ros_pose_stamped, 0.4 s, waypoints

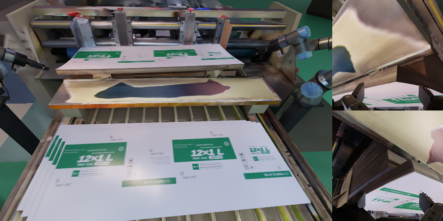R 271 -767 240, 49 50 -71, -61 78 12, 88. L 151 746 203, 43 -60 -67, 70 70 -17, 87. Camera -873 -6 821, 69 -5 -72, -5 -100 3
right_pose: {position: {x: 0.2712, y: -0.7667, z: 0.2403}, orientation: {x: -0.282, y: 0.882, z: 0.175, w: 0.335}}
right_gripper: {position: 0.0876}
left_pose: {position: {x: 0.1506, y: 0.7462, z: 0.2031}, orientation: {x: 0.317, y: 0.858, z: -0.225, w: 0.336}}
left_gripper: {position: 0.0874}

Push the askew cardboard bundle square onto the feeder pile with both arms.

right_pose: {position: {x: 0.1841, y: -0.7281, z: 0.2181}, orientation: {x: -0.318, y: 0.857, z: 0.225, w: 0.337}}
left_pose: {position: {x: 0.1506, y: 0.7463, z: 0.2029}, orientation: {x: 0.317, y: 0.858, z: -0.225, w: 0.336}}
